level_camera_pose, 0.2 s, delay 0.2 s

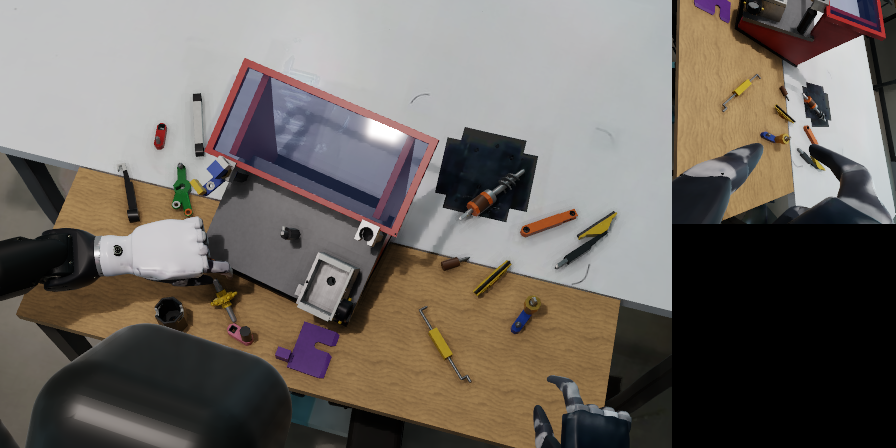R 247 1096 274, -28 60 75, 27 -70 66, 35, tips 2 88 169, 1 142 182, -12 97 120, -32 101 120, -51 103 119. L -166 1240 480, 50 86 8, 86 -50 4, 26, tips -13 110 156, -14 160 161, 5 116 106, 20 117 104, 41 119 105. Camera 1315, 0 91 41, 100 0 0
R562774319472560575527430566035t500500500i500500500m500500500r500500500l500500500 L458810370550586508586450504026t500500500i500500500m500500500r500500500l500500500

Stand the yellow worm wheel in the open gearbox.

R562774319472560575527430566040t500501500i500499500 L454814372547588494587455520032t500501500
